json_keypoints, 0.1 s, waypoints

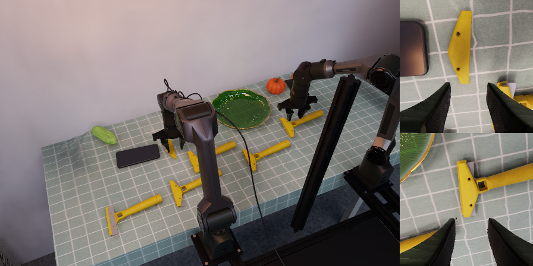R 298 -183 98, 8 -9 -99, -22 -97 8, 36. L 383 272 49, -4 -2 -100, -17 -99 3, 40. Camera -459 557 1016, 64 -29 -71, -42 -91 0
{"right": {"points": [288.6, -171.7, 217.5, 303.8, -155.9, 96.3, 291.7, -210.1, 100.5]}, "left": {"points": [387.6, 274.7, 168.9, 377.9, 242.3, 49.9, 388.1, 301.8, 48.2]}}

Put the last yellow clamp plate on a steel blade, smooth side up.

{"right": {"points": [290.4, -171.5, 218.0, 304.6, -155.7, 96.7, 292.3, -209.8, 100.9]}, "left": {"points": [397.4, 277.0, 170.7, 385.9, 247.5, 51.0, 396.2, 307.3, 50.7]}}
